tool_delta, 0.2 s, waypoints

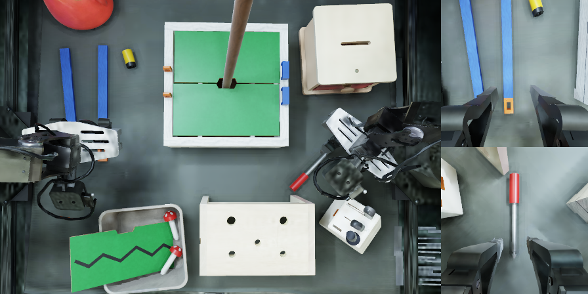R 246 652 2, -24 94 -24, -71 0 71, 29. L -222 616 58, 1 97 24, 100 -1 -1, 43. Camera 701, 3 100 3, 100 -3 0

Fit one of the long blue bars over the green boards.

R500500500500500500501 L493489516501502502499
